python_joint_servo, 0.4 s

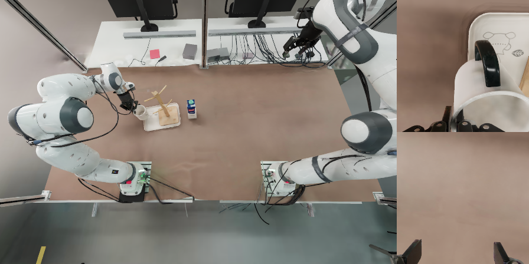R joints 14 1 -9 -87 3 93 -4, 580 -457 493, 5 5 -100, 17 -98 -4, 85. L joints -6 12 10 -123 -7 111 -4, 434 536 140, -42 -9 -90, 20 -98 0, 7. Camera -41 32 1055, 32 2 -95, 0 -100 -2
right.servo_j([0.250, 0.026, -0.159, -1.511, 0.044, 1.617, -0.069])
right.gripper.move(0.085)
left.servo_j([-0.113, 0.217, 0.182, -2.154, -0.120, 1.929, -0.066])
left.gripper.move(0.007)

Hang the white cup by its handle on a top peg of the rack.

left.servo_j([-0.121, 0.182, 0.182, -2.181, -0.108, 1.952, -0.090])
left.gripper.move(0.000)
